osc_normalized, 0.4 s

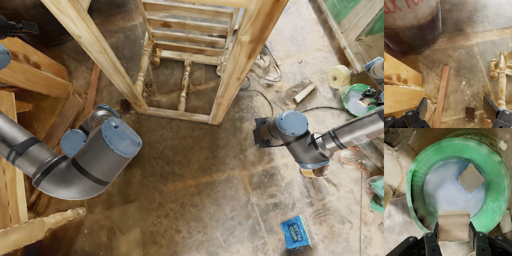R 138 -1064 105, 0 0 -100, -74 -67 0, 47. L 378 522 605, 48 -1 -88, 0 -100 2, 88. Camera -151 -25 1229, 20 -1 -98, -10 -100 -1

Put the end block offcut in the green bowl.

[-0.001, -0.009, -0.003, 0.000, 0.000, 0.000, 0.84, 0.000, 0.000, 0.000, 0.000, 0.000, 0.000, -1.00]
